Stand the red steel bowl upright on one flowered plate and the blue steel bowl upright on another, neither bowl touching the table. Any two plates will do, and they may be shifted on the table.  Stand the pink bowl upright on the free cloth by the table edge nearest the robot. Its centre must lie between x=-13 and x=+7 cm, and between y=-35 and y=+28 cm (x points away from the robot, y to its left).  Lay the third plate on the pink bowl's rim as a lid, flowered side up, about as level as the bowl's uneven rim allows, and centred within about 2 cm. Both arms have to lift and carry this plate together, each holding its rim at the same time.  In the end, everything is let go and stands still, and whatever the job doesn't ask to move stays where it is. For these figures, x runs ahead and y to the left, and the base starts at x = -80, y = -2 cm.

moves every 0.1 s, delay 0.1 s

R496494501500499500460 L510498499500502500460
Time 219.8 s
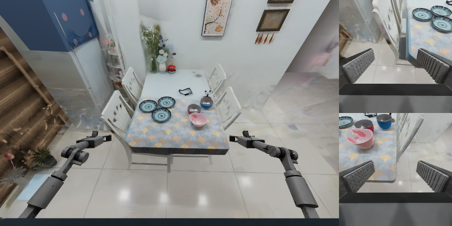C544 R611687387501567574600499499082e611633252 L391687389501567575600498501082e388633254 E500545

R495488500499499500460 L520497496500504500460
R486473503499497502468 L536493494500508500470e489498497
R478461505499495503487e511497515 L550492492500511500490e486497498
R476455507499494502505e511497522 L556491491501513500506
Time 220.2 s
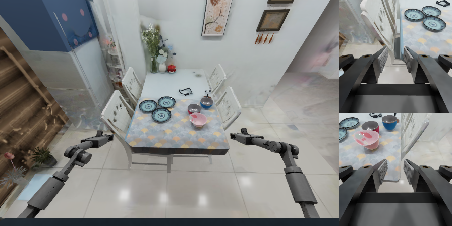C544 R604678387495570572600502504035e612633257 L405684388509566574599497490037e387633253 E500545

R475453508498494502505 L560490491501514499500
R479460507499495502500 L561489491500513499500
R484467506500496501500 L561489491500513500500e492497513
R490479503 L562489491501514499500e489496517
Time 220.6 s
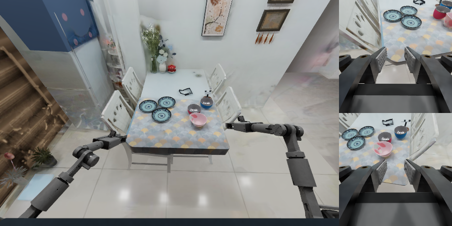C544 R592660390486571569599506514037e614631267 L432680383525566571595496471038e387632256 E500545

R495486503500499500500 L562489490501514500500
R499494501 L561489491500513500500
R503499499 L562488492500513499500e501496526
R503501498 L561487492501513499500e500495530
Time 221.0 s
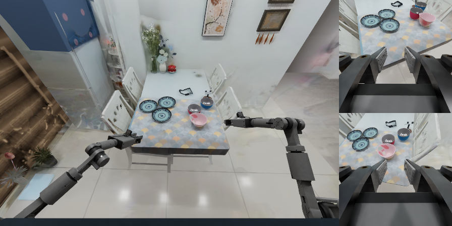C544 R590657392485571569599506515037e614631270 L459675380540565565588494452038e387631264 E500545

R503502499 L562488491501514500500
R503502499 L562489491500514500500
R503501498 L562488492500514499500
R503501498 L562487492501514499500e512490536
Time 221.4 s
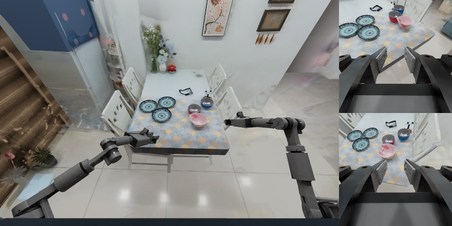C544 R590656392485571569599506515037e614631271 L485670376553564555576494435038e391628278 E500545

R503501498 L561487491501513499500e513487539
R503501499 L561488491501513500500
R504502499 L560488492500513500500
R503501498 L550489493500511499500
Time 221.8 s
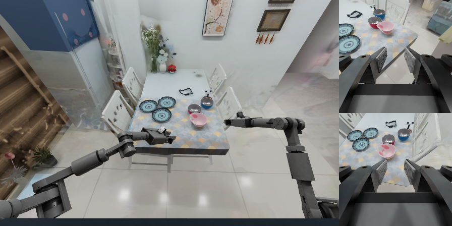C544 R590656392485571569599506515037e614631270 L511666373564563544561492421038e398623292 E500545

R503501498 L540491494501509499500
R503501499 L529495495500507500500e509485525
R503501499 L522496496500505500500e504485524
R503502498 L510498498501503501500
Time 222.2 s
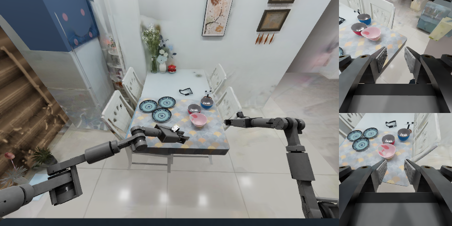C544 R590656392485571569599506515037e614631271 L525662371569562537552491415038e404619301 E500545

R503502498 L502500499
R503501498 L501501498
R503501498 L501501498
R503501499 L500501498
R503501499 L500500498
R504501498 L500501498
R504502498 L500501498
R503502498 L501501498
R503501498 L500501498
R503501499 L500501498
R503502499 L501501498
R503501498 L501501498
R503501498 L500501498
R503501499 L500501498
R503502499 L500501498
R503502498 L500501498
R503501498 L500501497
R504501498
R504501499
R503501499
R503501498
R503502498
R503502498
R503501498
R503501499 B505500500
R503501499 B510499500
R503501498 B515499500
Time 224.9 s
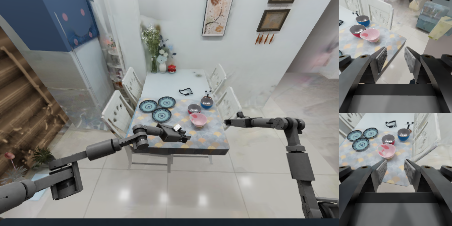C544 R590656392485571569599506515037e614631272 L526662371569562536552492415038e405617304 E500545

R503502498 B518499499
R504502499 B518499499
R503501499 B518499499
R503501498 B518499500
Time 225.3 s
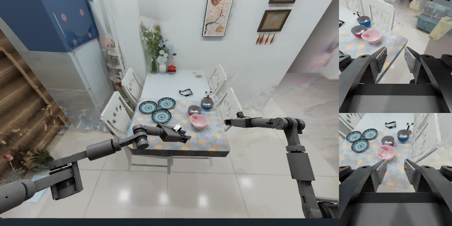C544 R594657391485571569599506515037e618631270 L530663369569562536552492415038e409617302 E500545

R503501498 B518499500
R503501498 B518499500
R503501499 B518499499
R504501499 B518498499
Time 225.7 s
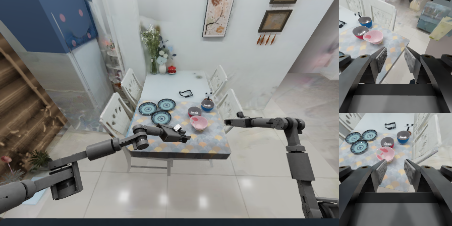C543 R592653396485571569599506515037e616627275 L527659375569562536552492415038e407614308 E500545

R503502498 B518498500
R503502498 B518498500
R503501498 B518499499
R503501499 B518499499
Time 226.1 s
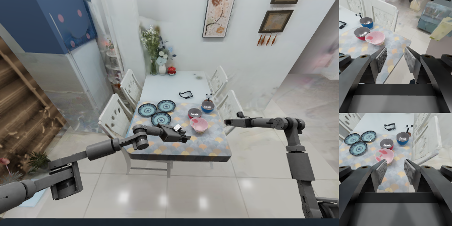C544 R586659395485571569599506515037e610633274 L522665374569562536552492415038e401620307 E500545

R503501499 B518499499
R503501498 B518499500
R503501498 B518499500
R504502498 B518499499
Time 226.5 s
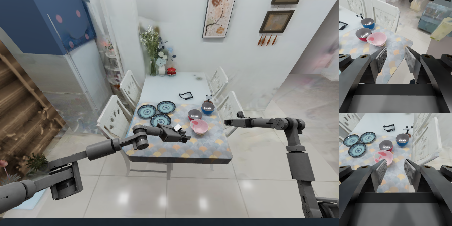C544 R593657397485571569599506515037e618631276 L529663375569562537552492415038e408617307 E500545

R504502499 B518499499
R503501499 B518499499
R503501498 B518498499
R503501498 B518498500
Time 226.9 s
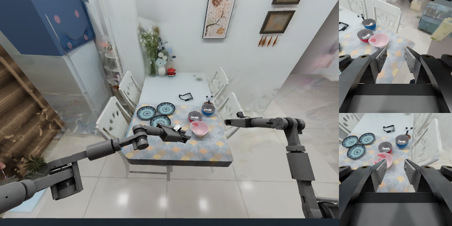C544 R592653391486571569599506513037e615627270 L527659371570562535550492414038e406614305 E500545

R503502498 B518498500
R503502499 B518499499
R503501499 B518499499
R503501498 B517499500
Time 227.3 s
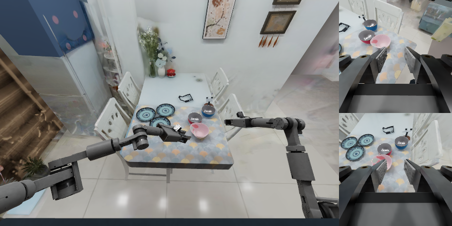C544 R591655393485571569599506515037e615629272 L526661372569562536552492415038e405616305 E500545

R503501498 B517499500
R503501499 B517499499
R503501499 B518499499
R503501498 B518499499
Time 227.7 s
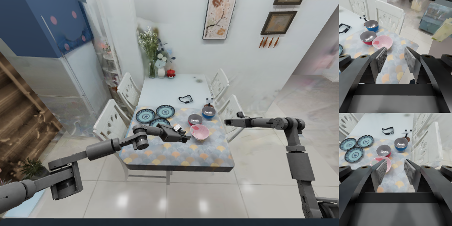C543 R587654400485571569599506515037e611629279 L522660379569562537552492415038e402615311 E500545

R503502498 B518498500
R503502498 B518498500
R503501498 B518498499
R504501499 B518499499
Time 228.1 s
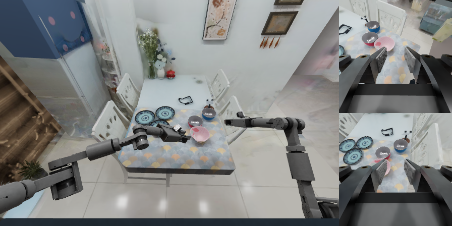C544 R589657394484571569599506516037e614631273 L524663372569562537553492415038e404618303 E500545

R504501499 B518499499
R503501498 B518499500
R503502498 B518499500
R503502498 B518499499
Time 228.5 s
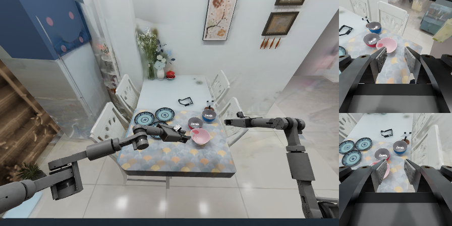C544 R588656395484571569599506516037e614630274 L524662373569562537553492416038e404616304 E500545

R503501499 B518499499
R503501499 B518499499
R503501498 B518498500
R503501498 B518498500
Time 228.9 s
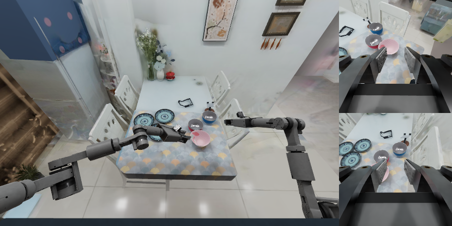C544 R590658392485571569599506515037e615632272 L525664371569562537552492415038e405618303 E500545

R503502499 B518498499
R503502499 B518499499
R503501498 B518499499
R504501498 B518499500
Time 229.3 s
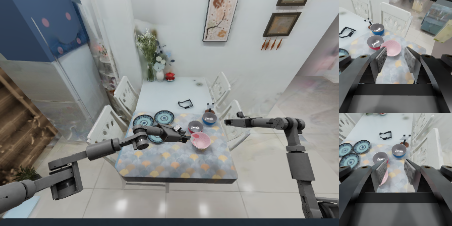C544 R590657393485571569599506515037e614632272 L525663372569562536552492415038e405618305 E500545

R504501498 B518499500
R503501499 B518499499
R503501499 B518499499
R503501498 B518499499
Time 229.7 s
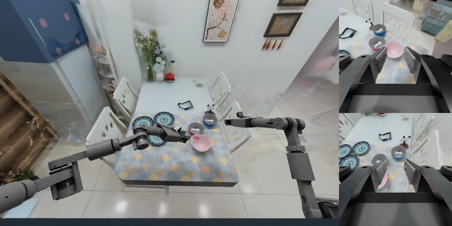C544 R591656393485571569599506515037e615630272 L526662372569562536552492415038e405617304 E500545

R503502498 B518499499
R503502499 B518498500
R503501498 B518498500
R503501498 B518498499
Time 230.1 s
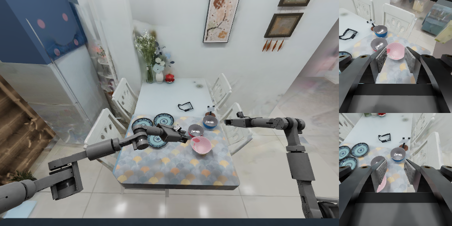C544 R589656394485571569599506515037e613630273 L524662373569562536552492415038e404616305 E500545

R503501499 B518499499
R503501499 B518499500
R503501498 B518499499
R503502498 B518499499
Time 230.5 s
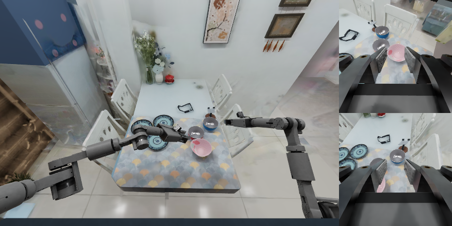C544 R590657395485571569599506515037e615631275 L525663374569562537552492415038e405618306 E500545

R503502498 B518499500
R503501498 B517499499
R504501499 B517499499
R504501499 B517498499
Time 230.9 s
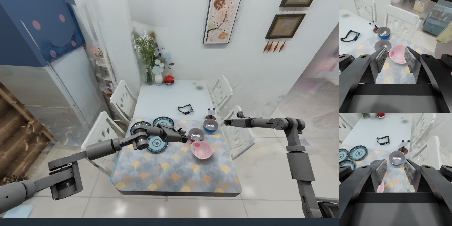C544 R588653394484571569599506516037e614627273 L524659372569562537553492415038e404613303 E500545

R503502498 B518498500
R503501498 B518498500
R503501498 B518499499
R503502499 B518499499
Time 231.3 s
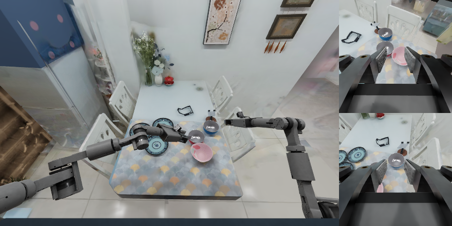C544 R589656395485571569599506516037e614630274 L525662373569562537553492415038e405617304 E500545

R503501499 B518499500
R503501498 B518499500
R503501498 B518499499
R503502498 B518499499
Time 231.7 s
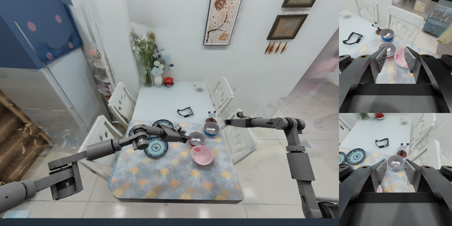C544 R590658393485571569599506515037e615632272 L526664372569562536552492415038e405618304 E500545

R503501499 B518499499
R503501499 B518499499
R503501499 B518498500
R504501498 B518498500
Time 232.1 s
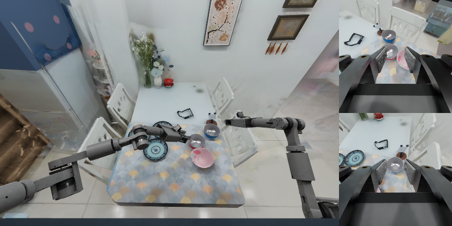C544 R587656391484571569598506516037e613630270 L522662369569562537553492416038e403617300 E500545

R504502498 B518498499
R502501499 B518499499
B518499499
R502501499 B518499500
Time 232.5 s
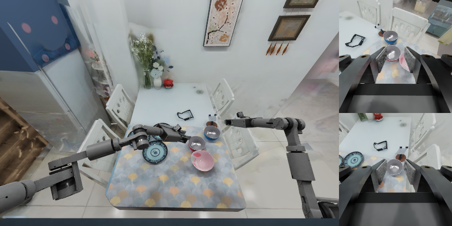C543 R589654397484571569598506516037e615629276 L525660375569562538553492416038e405615305 E500545

R502501499 B518499500
R502501499 B518499499
B518499499
R502501499 B518499500
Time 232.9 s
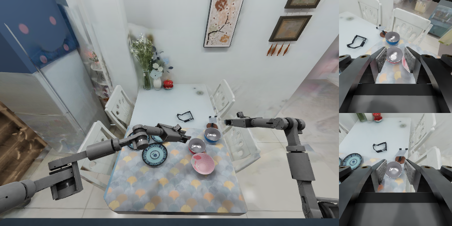C544 R589660392485571569599506515037e613634271 L524666371569562536552492415038e404620303 E500545

B518498500
B518498499
B518498499
B518499499
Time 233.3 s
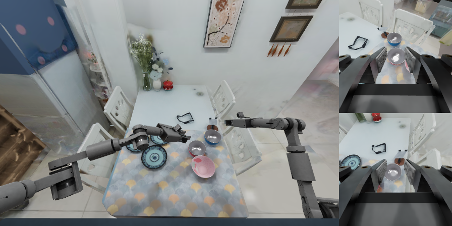C544 R592656393485571569599506515037e617630272 L527662372569562537552492415038e407617304 E500545

B518499499
B518499500
B518499500
B518499499
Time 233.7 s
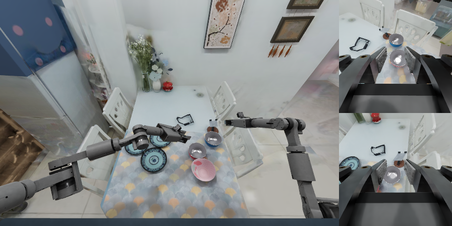C543 R593653393485571569599506515037e617626272 L528658372569562537552492415038e407613304 E500545

B518499499
B513499500
B508499500
hold
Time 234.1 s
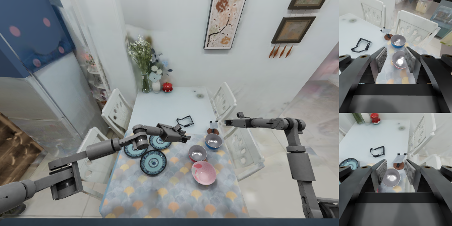C544 R590657393485571569599506515037e615631272 L525663372569562537552492415038e405617303 E500545

hold
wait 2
R500507500e500507500 L501507501e501507500
R500514500e500514500 L501514500e501514500
R499518500e500518500 L500518500e500518500
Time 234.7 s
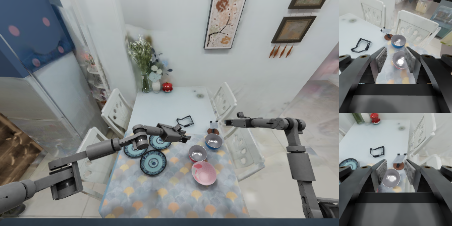C544 R590659393485571569599506515037e615633272 L525664371569562537552492415038e405619303 E500545

R500518500e500518500 L500518500e500518500
R500518500e500518500 L499517500e500518500
R500518500e500518500 L500518500e500518500
R500517500e500518500 L500518500e500517500
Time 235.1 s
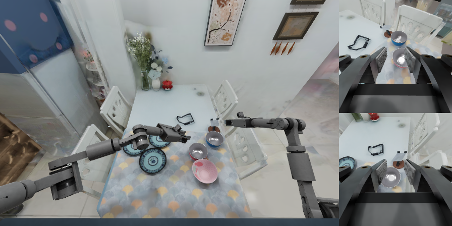C544 R589655390486571569599506514037e613629269 L524661370569563536551492414038e403615303 E500545

R500517500e500517499 L500518500e500517500
R500518500e500518499 L500518500e500518500
R500518500e500518499 L500517500e500518500
R500518500e500518499 L500518500e500518500
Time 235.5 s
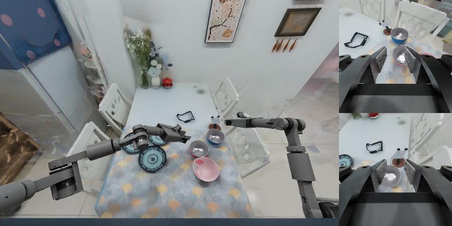C543 R591657395485571569599506515037e615631274 L526663374569562536552492415038e405617306 E500545

R500518499e500518499 L500518500e500518500
R500518500e500518500 L500518500e500518500
R500518500e500518500 L500518500e500518500
R500518500e500518500 L500518500e500518500
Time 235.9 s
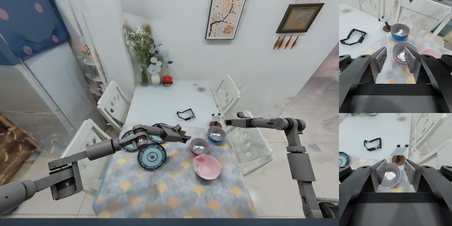C545 R592661392485571569599506516037e617635271 L527667370569562537553492416038e407621301 E500545

R500518500e500518500 L500518500e500518500
R500517500e500518500 L500518500e500518500
R500518500e500518500 L500517500e500517500
R500518500e500518499 L500517500e500517500
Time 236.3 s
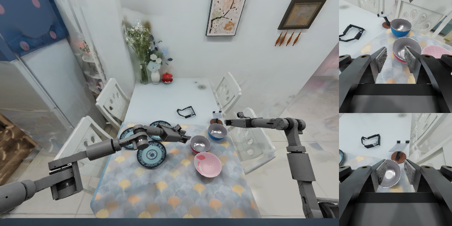C544 R591659391485571569599506516037e616633270 L526665370569562537553492415038e406619301 E500545

R500517500e500518500 L500518500e500518500
R500512500e501512500 L500512500e500512500
R500506500e500506499 L500506500e500506500
R500503500e500504500 L500503500e500503500
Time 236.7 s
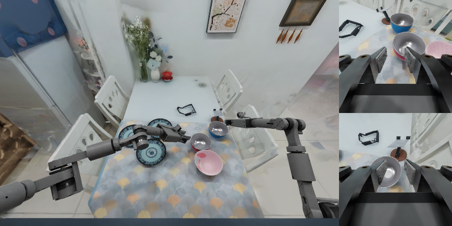C544 R590653392485571569599506515037e615627271 L525659370569563537552492415038e405613301 E500545

R500503500e500504500 L500503500e500504501
R500503499e501505500 L500503500e500505501
R500503500e501506501 L500503500e499505502
R500504501e500505501 L500504500e500504501
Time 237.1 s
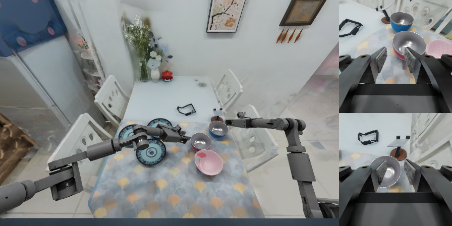C544 R590654391485571569599506515037e615627270 L525660370569563537553492415038e405613301 E500545

R500503500e500504500 L500503500e500504500
R500503499e500505500 L500503500e500504501
R500503500e500505501 L500503500e500505501
R500503500e501506502 L500503500e500506501
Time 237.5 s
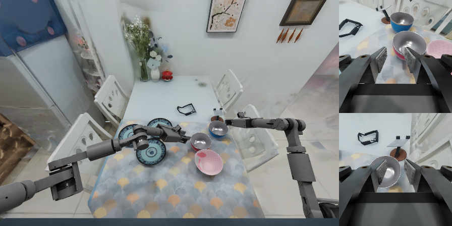C544 R590654391485571569599506515037e615627270 L525660370569563537552492415038e405614301 E500545

R500503500e501505500 L500504500e500505501
R500503500e500504500 L500503500e500504501
R500503500e500504501 L500502500e500504501
Re501504501 Le499504502
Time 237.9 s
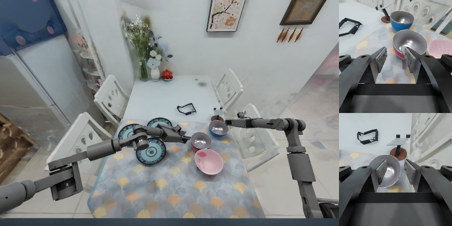C544 R594656392485571569599506515037e619630271 L529662370569563537553492415038e409616301 E500545

Re501504502 Le499503502
Re500504502 Le499504502
Re500504502 Le500504501
Re501504502 Le500504501
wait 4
L505503505
L510504509
L519506516
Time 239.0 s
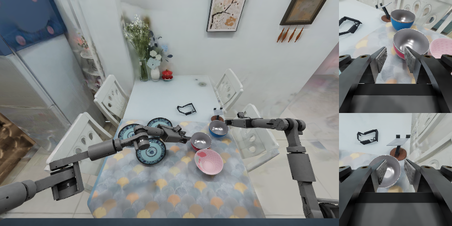C544 R594656392485571569599506515037e619630271 L530664372568563537553492416038e412615303 E500545

L525509521
L526513519500499500500e527482518
L524517516e527482515
L518518511
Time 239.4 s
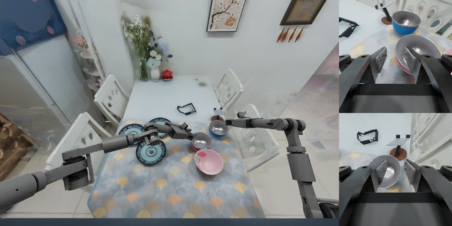C544 R594656392485571569599506515037e619630271 L540670381568562538554491416038e422610307 E500545

L515516507
L510510504
L506506503e507491507
L503503502e502493507
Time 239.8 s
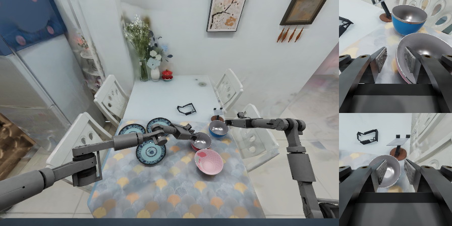C544 R594656392485571569599506515037e619630271 L546674382569562537554491416038e430606309 E500545

hold
hold
hold
hold
L500501500500500500461
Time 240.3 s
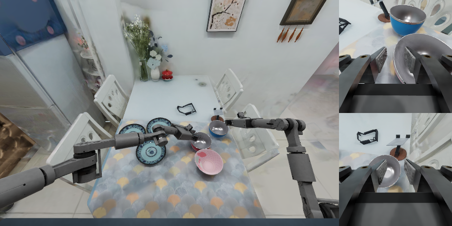C544 R594656392485571569599506515037e619630271 L546674382569562537553492416038e431605310 E500545

L500501500500500500461
L500500500500500500474
L500501500500500500492
L500501500500500500492
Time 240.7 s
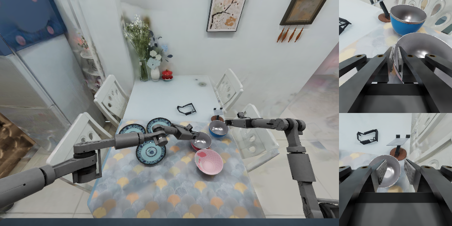C544 R594656392485571569599506515037e619630271 L546675382569562538553492416008e430605310 E500545

L500500499500500500492
L497493500
L494486501
L477478505500498500492
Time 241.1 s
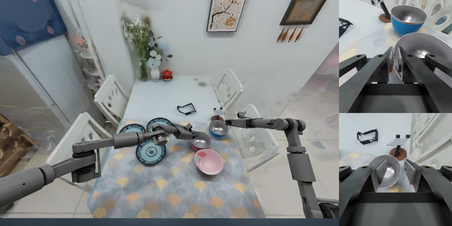C544 R594656392485571569599506515037e619630271 L544672383568563538554492416008e425605311 E500545

L462472507500497500492
L449482509500496499492
L441494511500495499492e445505500
L438500510500495500492e446504497
